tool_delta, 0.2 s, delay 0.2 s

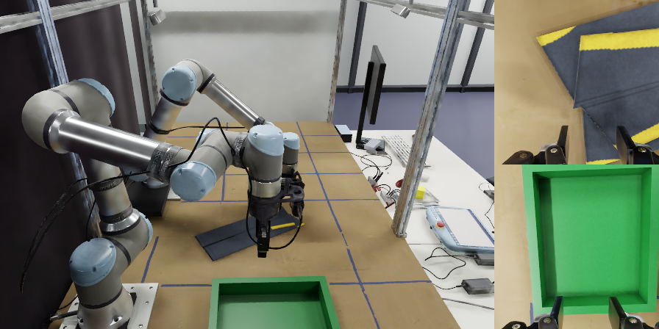R 39 613 684, 0 100 0, -1 0 -100, 46. L 162 860 1215, 0 100 -1, -97 0 -25, 46. Camera 903, 0 48 88, 100 0 0

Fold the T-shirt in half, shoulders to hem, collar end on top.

R500500500500500500499 L500500508500500500501
